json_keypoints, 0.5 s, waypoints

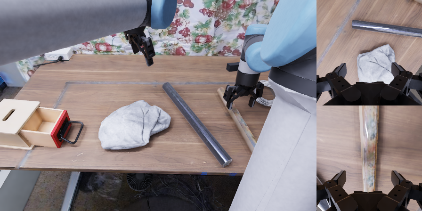R 541 -302 76, -21 -4 -98, 17 -98 0, 85. L 572 78 277, 12 -16 -98, -82 -57 -1, 85. Camera 18 19 621, 69 1 -72, 1 -100 0
{"right": {"points": [566.6, -297.5, 193.5, 532.0, -250.6, 76.3, 550.1, -353.7, 76.4]}, "left": {"points": [557.8, 97.7, 394.9, 529.3, 48.0, 277.2, 615.4, 107.9, 277.8]}}

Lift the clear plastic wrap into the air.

{"right": {"points": [620.7, -119.4, 204.6, 577.3, -81.7, 86.9, 619.1, -177.7, 87.4]}, "left": {"points": [557.7, 97.6, 395.0, 529.3, 48.0, 277.1, 615.5, 107.9, 277.9]}}
